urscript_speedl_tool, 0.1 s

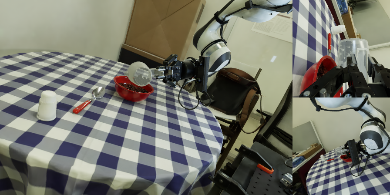R 97 171 677, -76 14 -64, -28 -95 13, 21. Camera 306, 11 37 92, 96 -29 0

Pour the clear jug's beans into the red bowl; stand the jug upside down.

speedl(in_tool([-0.017, 0.024, -0.003, -0.08, 0.06, 0.74]), a=5)
rq_move(255)
